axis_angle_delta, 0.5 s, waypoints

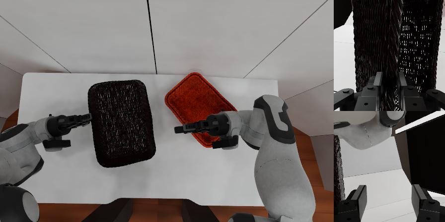R 472 -98 353, -16 88 44, 10 -43 90, 47. L 504 228 269, 23 -91 33, 6 -33 -94, 15. Camera 403 -46 1101, 16 0 -99, 4 -100 0

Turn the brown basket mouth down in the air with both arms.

right position: -0.7 -1.1 0.4; rotation: 0.37 -0.25 0.90 2.6; gripper: 4.7
left position: 3.4 0.3 -7.7; rotation: 0.93 0.22 -0.28 9.3; gripper: 0.0
